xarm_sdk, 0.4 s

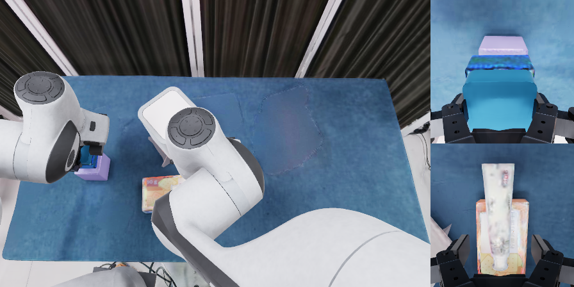R 295 61 168, 2 -1 -100, -98 -19 -2, 64. L 337 389 154, -2 24 -97, -99 -10 -1, 56. Camera 123 14 864, 36 3 -93, 10 -100 0
right.set_servo_cartesian([294.9, 60.7, 168.4, -178.7, -0.6, -79.3])
right.set_gripper_position(640)
left.set_servo_cartesian([337.2, 388.9, 154.0, -179.5, 13.8, -84.2])
left.set_gripper_position(556)

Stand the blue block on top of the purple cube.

right.set_servo_cartesian([296.3, 71.9, 163.8, -180.3, 0.2, -79.7])
left.set_servo_cartesian([333.5, 393.4, 153.0, -180.0, 14.0, -85.3])
left.set_gripper_position(155)
